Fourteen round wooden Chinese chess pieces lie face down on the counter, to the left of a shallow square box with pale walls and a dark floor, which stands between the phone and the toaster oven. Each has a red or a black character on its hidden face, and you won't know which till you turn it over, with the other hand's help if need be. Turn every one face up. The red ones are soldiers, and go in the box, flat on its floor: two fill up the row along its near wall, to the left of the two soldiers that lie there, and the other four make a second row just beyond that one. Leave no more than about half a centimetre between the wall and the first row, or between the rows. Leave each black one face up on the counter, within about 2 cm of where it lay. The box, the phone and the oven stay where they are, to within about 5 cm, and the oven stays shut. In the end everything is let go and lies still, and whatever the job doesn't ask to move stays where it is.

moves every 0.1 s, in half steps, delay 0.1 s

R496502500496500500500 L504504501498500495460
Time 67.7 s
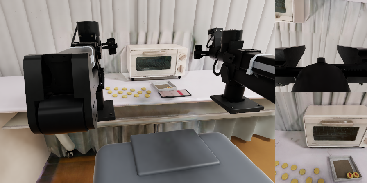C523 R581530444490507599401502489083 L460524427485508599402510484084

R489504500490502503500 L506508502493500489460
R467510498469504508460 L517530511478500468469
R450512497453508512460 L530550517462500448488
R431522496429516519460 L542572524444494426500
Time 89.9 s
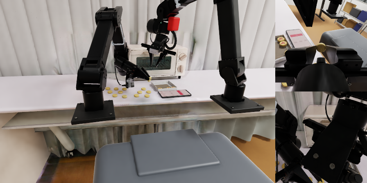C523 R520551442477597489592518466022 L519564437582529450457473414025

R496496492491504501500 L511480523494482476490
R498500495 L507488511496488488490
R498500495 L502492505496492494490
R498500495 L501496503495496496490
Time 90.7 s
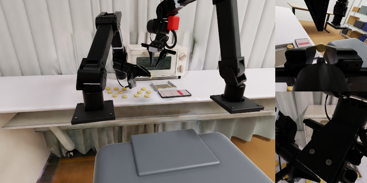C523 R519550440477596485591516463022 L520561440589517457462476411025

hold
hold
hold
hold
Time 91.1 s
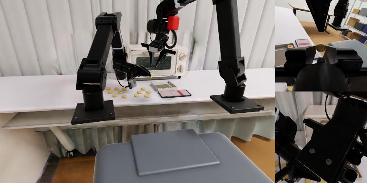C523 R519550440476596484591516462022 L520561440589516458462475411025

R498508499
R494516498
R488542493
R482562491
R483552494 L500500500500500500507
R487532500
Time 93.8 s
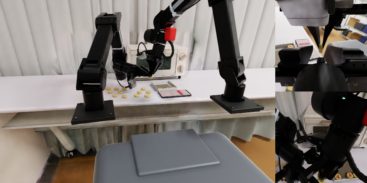C523 R518562439476595483442472423008 L520561440590516458463475411042

R497496501465634481500
R497496501465634481500
R497498503465632481500
R499498504473600486500
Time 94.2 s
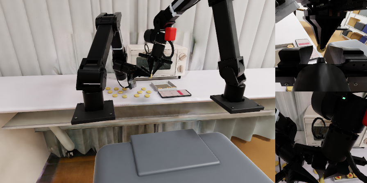C523 R518562439474595483404473498008 L520561440590516458463476411042

R499498504483568489500
R500498506493534495500
R502498507499514497500
R502498507 L500502500500500500478
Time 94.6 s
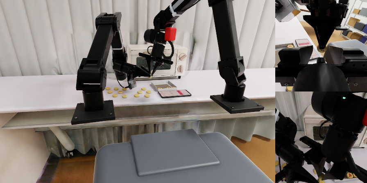C523 R518562438473595483409481537008 L520561440590516458463476410042

R502498505 L500502500500500500478
R502500505 L500500500500500500487
hold
hold
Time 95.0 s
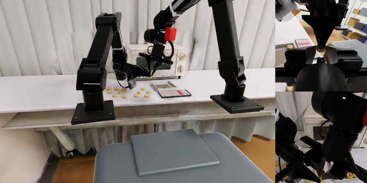C523 R518562439474595484409481538008 L520561440589516458463475411025

hold
R501498503500500500515 L500500500500500500506
R501498503500500500515 L500500500
R505482504500500500509 L500500500499500502490
R509466505 L501502498
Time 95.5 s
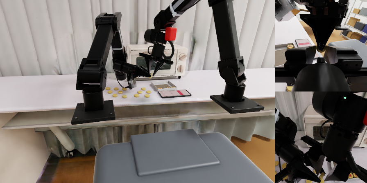C523 R518561439473595484410481538021 L520561440590516458463476411025

R520450509 L495508483501512513490
R530442511 L490514469506522525490
R560460511 L474530461512532554490
R583480511 L461544462517538575490
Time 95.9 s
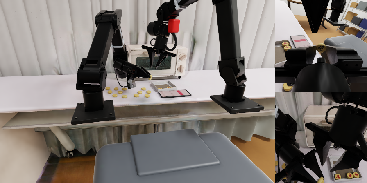C523 R523552441472595485410480539022 L519563436583527451458473414025

R614496514 L443554492529526594490
R632502519 L434560518538512604490
R626502517501496498500 L425562564551488604490
R612502514501494498500 L423560593561474601490
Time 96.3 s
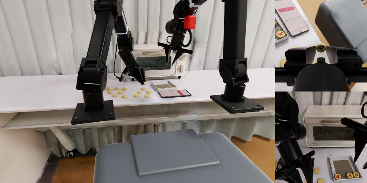C523 R544550445472595485411481541022 L509572435545574451462466414025

R574502506501492498500 L432556605565464584490
R546502502501494498500 L442550604565460567490
R518500498 L462548580547468541507
R507500498 L477546556530480522500
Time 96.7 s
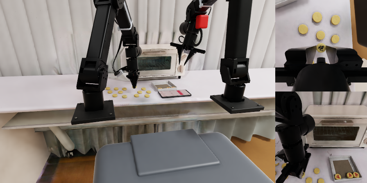C523 R558551447473595485410481540022 L497582450508599487492488401025

L489534530516490510500
L494522517509496505500
L497508514508498503500
L497504509506498502500
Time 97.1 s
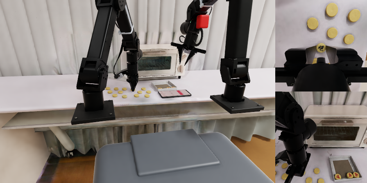C523 R558550447473595485410481539022 L495587454503600495499495400025

L497502509
L497502509
L497502509
L497502509
L495500507
L495500507
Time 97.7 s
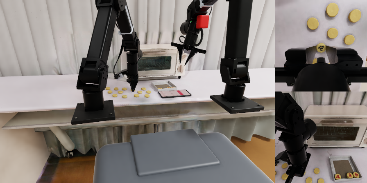C523 R558550447473595485410481539022 L495587455502600496499496400025

L497502503
hold
hold
L499500502502500501515
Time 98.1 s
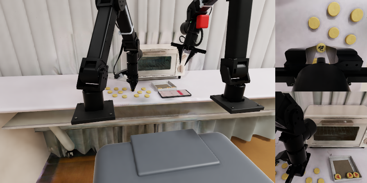C523 R558551447473595485410481539022 L495587455502600497499497400025

L499500502500500500515
L499500502500500500510
hold
hold
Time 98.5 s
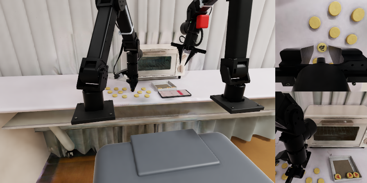C523 R558551447473595485410481539022 L495587456501600498500498400039

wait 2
L503494499
L503488499
L508470496
L515456493
L561462480
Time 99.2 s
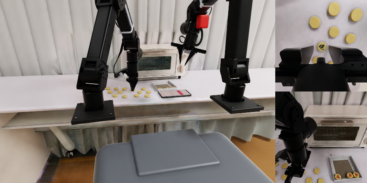C523 R558551447473595485410481539022 L495585456501600498500498400039

L600480465
L606502460
L589516467
L545516482
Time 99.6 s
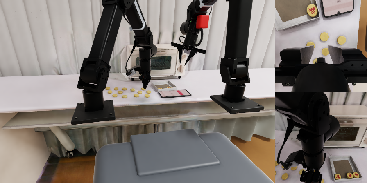C523 R558551447473595485410481539022 L513582450502600498497498400039

L517508495
hold
hold
hold
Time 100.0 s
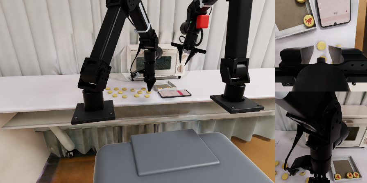C523 R558551447473595485410481539022 L517584449502600497499497400039

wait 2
L498508499
L500516500
L500522500
L500524500
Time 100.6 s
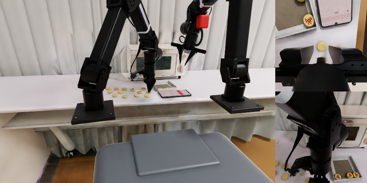C523 R558551447473595485410481539022 L517585449502600497500497400039

L500514500500500500482
L500506500500500500482
L499504497500500500489
L499504497
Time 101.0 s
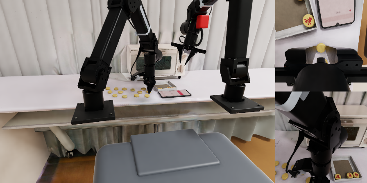C523 R558551447473595485410481539022 L517587449502600498500498400025

L499504497
L499504497
L499496497500502500506
L499490497
L498468493494504498490
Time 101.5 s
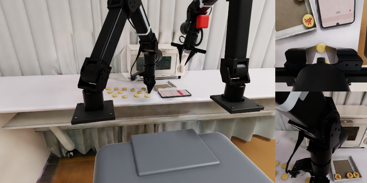C523 R558551447473595485410481539022 L517587449502600498500498400025

L497444486489506496490
L497436461466518481490
R498500499 L494442434447530470490
R476500495 L496448411429536444490
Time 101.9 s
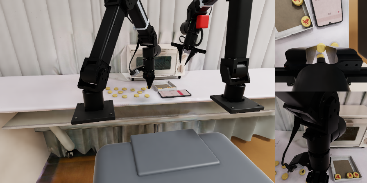C523 R558551447473595485410481539022 L517579445508599486493486401024

R456500492 L506448404422536422490
R415498488 L519446426432520400490
R386498486 L524440451445504390490
R367498485 L527436501466480389490
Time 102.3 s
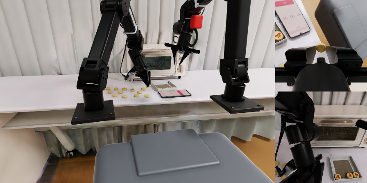C523 R547551444475595484409482536022 L517572431545569444463457418024

R367500485499506502500 L523436536479462394490
R395500489499506502500 L515446552494458419490
R424500493501506503500 L506454553500462442490
R461500501499506502500 L506466536501476468490
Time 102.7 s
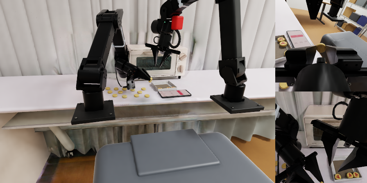C523 R525551440474595484409481536022 L520565437584525451459471414024

R482500504 L506478519500486483490
R493500506 L504486506498494493490
R496498505 L503488503497496497490
R497500503 L503488503495496496490
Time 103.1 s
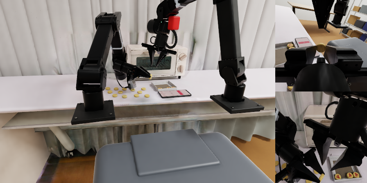C523 R521551440474595484409481537022 L520562440589518457462476411024

L503488503495496496490
L503492503
L502496501
hold
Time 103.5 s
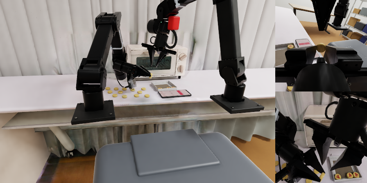C523 R521551441474595484409481538022 L520561440590516459463475410024

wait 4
R498508499
R496516499
R489542494
R483562487
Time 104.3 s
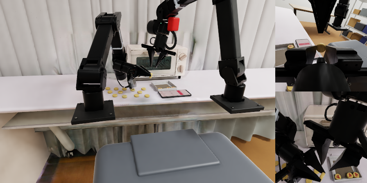C523 R521553441473595484410481538022 L520561440590516459463475410024

R484554490 L500500500502500501507
R489534496
R496514500
R499506497
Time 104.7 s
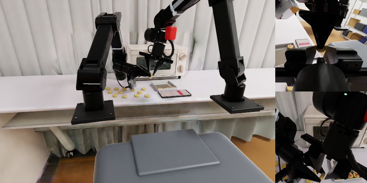C523 R518561440473595484410481538022 L520561440590516459463475410025

R501502496501500498485
R501502496501500498485
R503502497501500498493
hold
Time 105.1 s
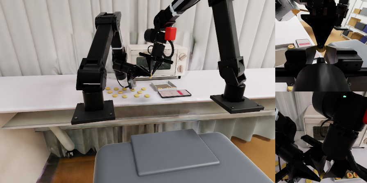C523 R518562439474595484410481538008 L520561441590516459463476410025

hold
hold
R501500498502496501500 L500498500498500499519
R500500500502492501500 L500498500498500499519
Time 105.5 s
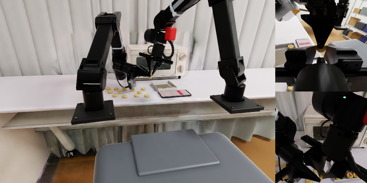C523 R518562439474595484410481538008 L520561440590516459463476410027

R500500500512454507500 L500498500498500499513
R502500501521420512500
R502500501530390517500
R501500503534374519500
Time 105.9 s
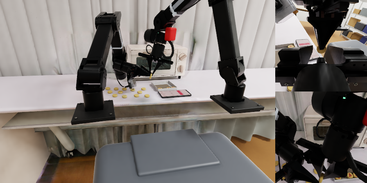C523 R518562439474595484404474506008 L520561441590516459463475410043

R501500503537366520500
R503500503537364520500
R501500503537364520500 L500502500
R501500503537364520500
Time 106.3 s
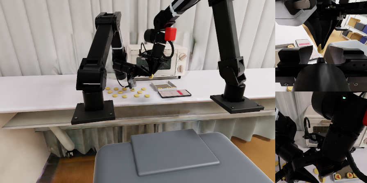C523 R518562440475595483435471430008 L520561441590516459463475410043

R501500503537362522500 L500504500
R499498502537362522500 L503504499
R499498502535364521500 L503504499
R499498504535364521500
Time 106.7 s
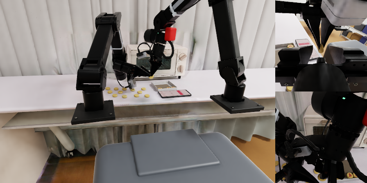C523 R517562439477596484514487402008 L520561440590515459463475411043

R497498501535366521500
R497498501535368521500
R497498501526400516500
R498498499517430513500
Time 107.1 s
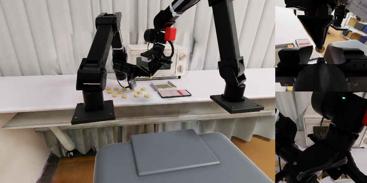C523 R517561439477596486581510442008 L520561440590516459463475410043

R499498497506464507500
R499498497500486504500
L500500500500500500477
L500500500500500500477
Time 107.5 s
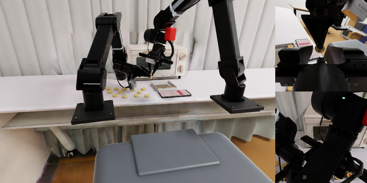C523 R517561439477596486591516462008 L520561440590516459463476410039

L500500500500500500487
hold
hold
hold
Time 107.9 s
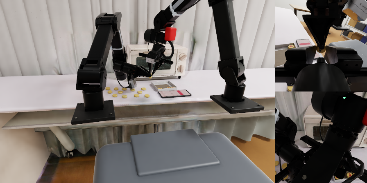C523 R517561439477596485591516462008 L521561441590515459463476410025

R500500500500500500515 L499500497499502502506
R500500500500500500515
R504484501500500500509 L499500497499502502490
R507468505 L501500498
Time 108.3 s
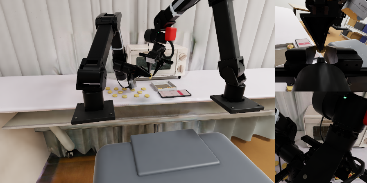C523 R517561439476596485591516462021 L520562440589516458463475411025

R521448506 L503508480501514515490
R531438507 L506516462500526528490
R559456507 L502530449507538556490
R583480507 L493544444513544580490
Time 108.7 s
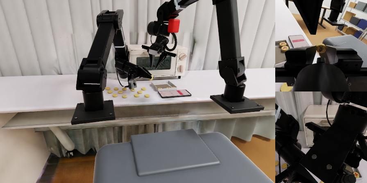C523 R521552442476596486591518461022 L521563435581526448456470416024

R612496509 L483554477527532600490
R629500514 L476560506539516608490
R624500512 L476562553557490604490
R610500509498494499500 L480560582573474597490
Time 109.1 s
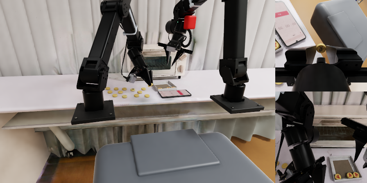C523 R543550446476596486590517460022 L519572429538574445461458418024

R572500501498494499500 L493554600577462573490
R544500497498494499500 L501550603576458554490
R517500494 L503548578555468529507
R507500492 L503546556535478515500
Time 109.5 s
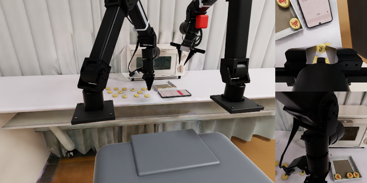C523 R556550447476596486591517461022 L517582443505599486491486401024

R501500492 L503534533518488504500
R501500492 L501520522510494502500
R501500492 L503506516508498501500
R501500492 L501504515506500500500
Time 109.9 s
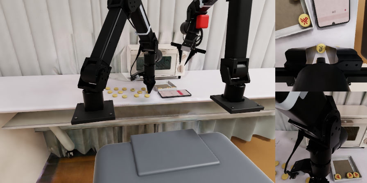C523 R557550447476596486591517462022 L517587447501600495499495400025

R500500494 L501502513506500500500
L501502513506500500500
L501500513506500500500
L500500513
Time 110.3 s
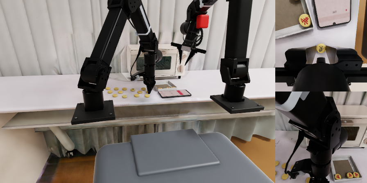C523 R557550446476596485591516462022 L517587447501600495499495400025

L501500509
L500500504
hold
hold
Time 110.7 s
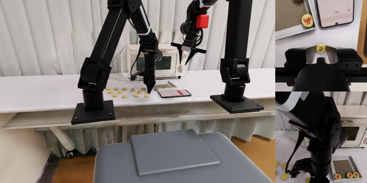C523 R557550446477596485591516462022 L517587448501600497499497400025

hold
L499500502500500500515
L499500502500500500515
L500500500500500500510
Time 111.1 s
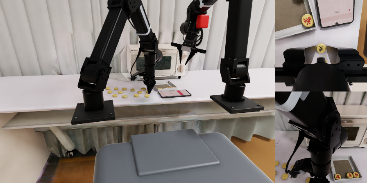C523 R557550446477596485591516462022 L517587449501600498499498400033

hold
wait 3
L500494500
L500488500
L497472503
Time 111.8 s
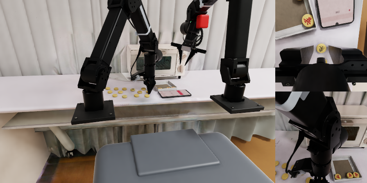C523 R557550446477596485591516462022 L517587449501600497499497400039

L495456509
L479466533
L465482549
L464506546
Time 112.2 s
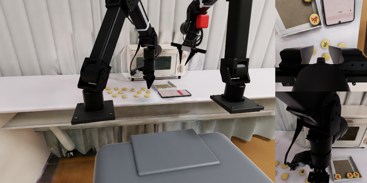C523 R557550446477596485591516462022 L515581453502600499500499400039

L473520533
L489516513
L497506503
hold
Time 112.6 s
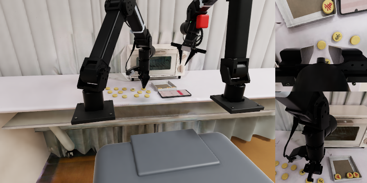C523 R557550446477596485591516462022 L510584459501600498500498400039

hold
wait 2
L501508498
L501516498
L503522499
